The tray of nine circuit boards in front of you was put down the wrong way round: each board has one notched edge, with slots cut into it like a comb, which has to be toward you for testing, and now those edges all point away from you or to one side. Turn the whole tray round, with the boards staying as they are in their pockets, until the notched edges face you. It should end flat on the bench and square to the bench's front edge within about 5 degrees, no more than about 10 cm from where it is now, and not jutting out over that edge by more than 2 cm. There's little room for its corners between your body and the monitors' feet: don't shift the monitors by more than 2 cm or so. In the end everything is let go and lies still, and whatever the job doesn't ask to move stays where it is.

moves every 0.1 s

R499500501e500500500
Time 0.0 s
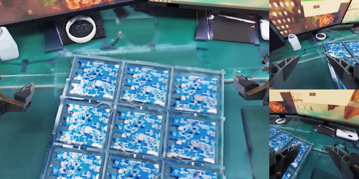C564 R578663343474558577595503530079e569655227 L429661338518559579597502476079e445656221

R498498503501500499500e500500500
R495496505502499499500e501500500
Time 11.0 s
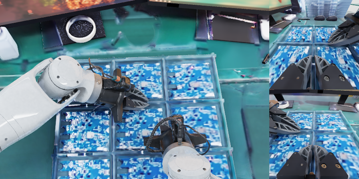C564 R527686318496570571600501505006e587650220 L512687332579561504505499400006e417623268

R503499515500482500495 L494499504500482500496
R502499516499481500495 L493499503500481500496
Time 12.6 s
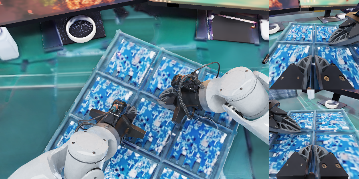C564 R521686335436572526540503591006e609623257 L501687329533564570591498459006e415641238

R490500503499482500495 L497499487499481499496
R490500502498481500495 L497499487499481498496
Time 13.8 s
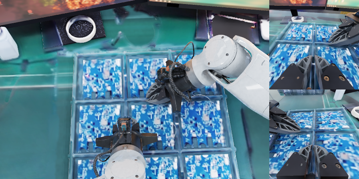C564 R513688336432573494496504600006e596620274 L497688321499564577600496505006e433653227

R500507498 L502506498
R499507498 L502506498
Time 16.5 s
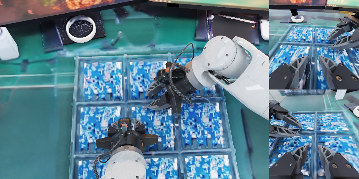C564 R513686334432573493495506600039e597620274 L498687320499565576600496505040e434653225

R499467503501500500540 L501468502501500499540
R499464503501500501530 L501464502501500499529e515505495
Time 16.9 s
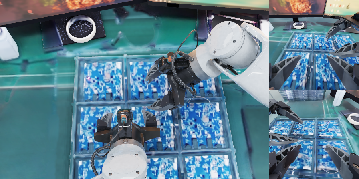C564 R513674334432573492495506600077e600616274 L498674321499564577600496505078e440655224

R499476502 L499479500
R499483502 L501485501
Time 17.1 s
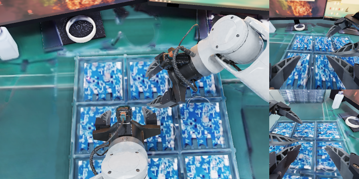C564 R513670334432573493495505600078e600614275 L498670320499564576600496505078e442655224

R500491502 L500492501e510502494
R499495502 L500496501e508502493
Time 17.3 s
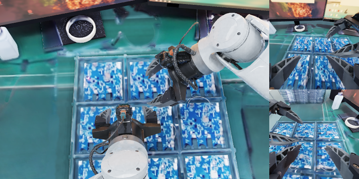C564 R513669334432573493495505600078e601614275 L498669321499564577600496505078e443655223

R499498502
R499498501
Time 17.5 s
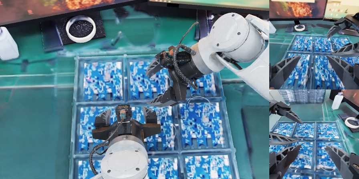C564 R513669334431572493495505600078e601614275 L498669321499564577600496505078e444656222

R499498501
R499498501
R500498501
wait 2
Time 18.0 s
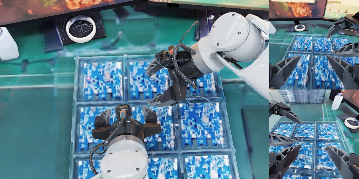C564 R513668334431572493495505600078e601614275 L498669321499564577600496505078e444656222

hold
hold
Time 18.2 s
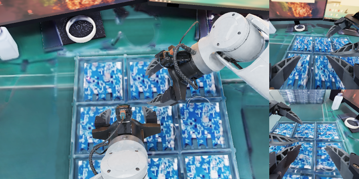C564 R513668334431572493495505600078e601614275 L498669321499564577600496505078e444656222

hold
hold
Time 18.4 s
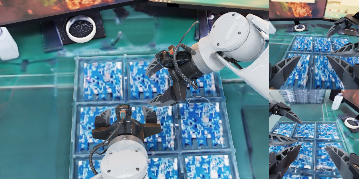C564 R513668335431572493495505600078e601614275 L498669321499564577600496505078e444656222

hold
hold
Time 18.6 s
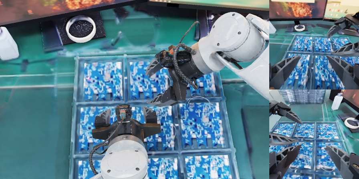C564 R513668335431572493495505600078e601614275 L498669321499564577600496505078e444656222

hold
hold
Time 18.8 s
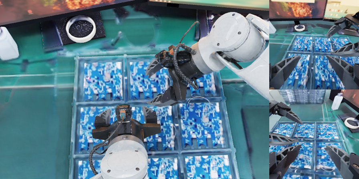C564 R513668335431572493495505600078e601614275 L498669321499564577600496505078e444656222

hold
hold
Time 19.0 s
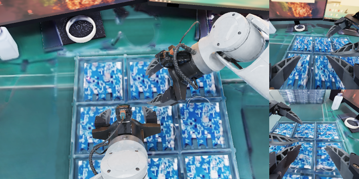C564 R513668335431572493495505600078e601614275 L498669321499564577600496505078e444656222

done
